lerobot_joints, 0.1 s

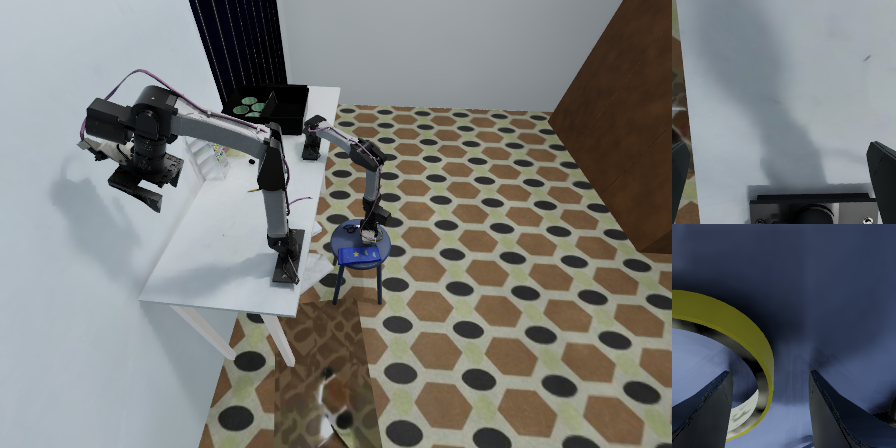R joints 144 184 97 1 9 54, -290 -103 -374, 3 17 -98, 100 -1 3, 37. L joints 11 85 112 -87 6 11, 274 352 330, 50 -1 -87, -2 -100 -1, 87. Camera -197 831 846, 5 -63 -78, -100 -7 0
{"right_j1.pos": 144.3, "right_j2.pos": 183.9, "right_j3.pos": 97.4, "right_j4.pos": 1.2, "right_j5.pos": 9.0, "right_j6.pos": 54.0, "right_grip.pos": 42, "left_j1.pos": 10.6, "left_j2.pos": 84.9, "left_j3.pos": 111.6, "left_j4.pos": -87.4, "left_j5.pos": 5.6, "left_j6.pos": 10.7, "left_grip.pos": 100}

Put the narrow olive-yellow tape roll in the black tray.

{"right_j1.pos": 143.6, "right_j2.pos": 183.9, "right_j3.pos": 97.6, "right_j4.pos": 1.5, "right_j5.pos": 7.9, "right_j6.pos": 53.0, "right_grip.pos": 36, "left_j1.pos": 10.6, "left_j2.pos": 84.9, "left_j3.pos": 111.6, "left_j4.pos": -87.4, "left_j5.pos": 5.6, "left_j6.pos": 10.7, "left_grip.pos": 100}
